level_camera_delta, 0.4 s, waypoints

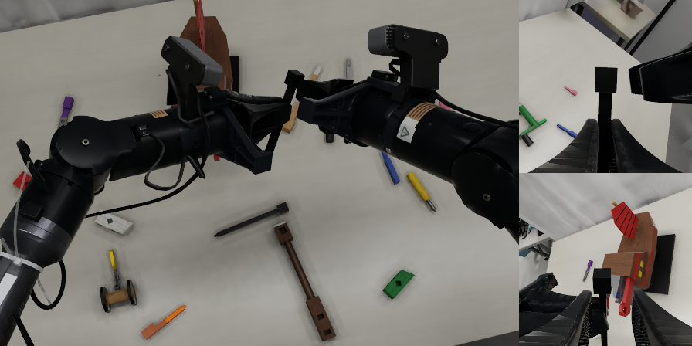R 64 550 285, -59 55 59, 78 57 24, 27. L 18 583 279, 84 37 40, 54 -44 -71, 9. Camera 904, 0 94 33, 100 0 0

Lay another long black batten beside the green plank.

R495499503500499501499 L499500501500500500491
